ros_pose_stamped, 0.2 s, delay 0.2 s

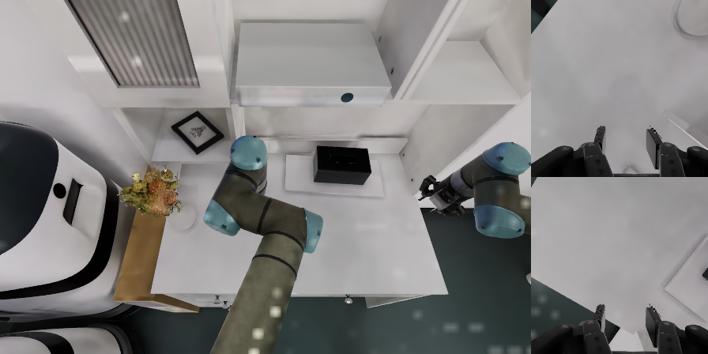R 652 -351 198, 12 -2 -99, 84 54 9, 45. L 642 211 229, 12 1 -99, 77 63 10, 45. Camera 303 175 951, 51 0 -86, 0 -100 0
right_pose: {position: {x: 0.6523, y: -0.3514, z: 0.1979}, orientation: {x: 0.479, y: 0.876, z: 0.021, w: 0.057}}
right_gripper: {position: 0.0451}
left_pose: {position: {x: 0.6418, y: 0.2108, z: 0.2289}, orientation: {x: 0.431, y: 0.900, z: 0.031, w: 0.050}}
left_gripper: {position: 0.0447}

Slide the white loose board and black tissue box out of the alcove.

right_pose: {position: {x: 0.7521, y: -0.3450, z: 0.1131}, orientation: {x: 0.629, y: 0.777, z: 0.007, w: 0.018}}
right_gripper: {position: 0.0448}
left_pose: {position: {x: 0.7395, y: 0.1603, z: 0.1484}, orientation: {x: 0.576, y: 0.817, z: 0.029, w: 0.005}}
left_gripper: {position: 0.0446}
